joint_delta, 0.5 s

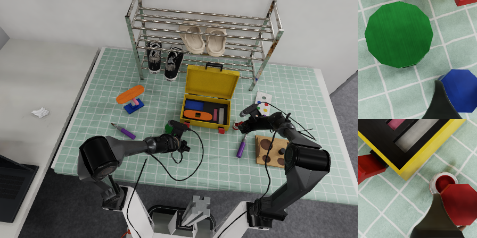R joints -4 105 -58 42 35 -78, 386 -245 51, 36 34 -87, 66 -75 -2, 42. L joints -51 93 -45 31 25 -60, 252 65 46, 41 -14 -90, -32 -95 0, 42. Camera -117 40 910, 50 3 -87, 11 -99 3

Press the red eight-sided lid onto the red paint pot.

R501498499508499493458 L500500500500500500458
